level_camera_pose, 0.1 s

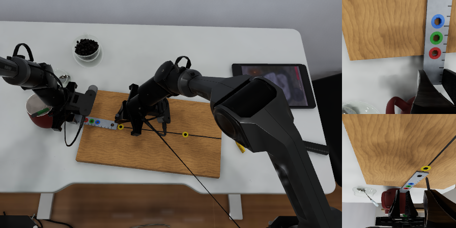R -110 766 339, -64 77 -6, 9 0 -100, 3. L -251 807 361, 12 99 -2, -17 0 -98, 25. Camera 844, 4 91 42, 100 -4 0
R472691335436577494509500400003 L437702340512599498483500402025

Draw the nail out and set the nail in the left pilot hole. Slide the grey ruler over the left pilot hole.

R473692335435576494509500400000 L440702340511599498484500401000
